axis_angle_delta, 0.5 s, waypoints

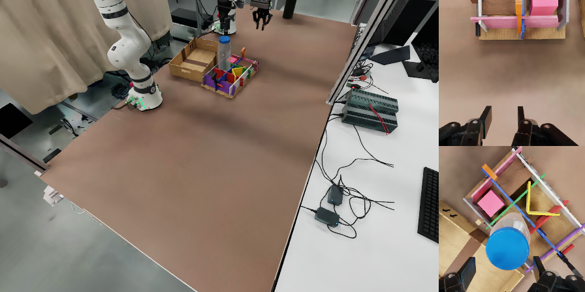R 270 -61 303, -3 3 -100, 70 -71 -4, 77. L 379 269 216, 0 -11 -99, -100 8 -1, 38. Camera 852 -1152 858, -30 50 -81, 88 48 -2

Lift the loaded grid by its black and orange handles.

right position: 3.9 -14.8 -2.0; rotation: 0.35 -0.20 0.91 28.3; gripper: 3.8
left position: -3.3 -16.4 -0.5; rotation: -0.96 0.26 0.06 2.8; gripper: 3.8
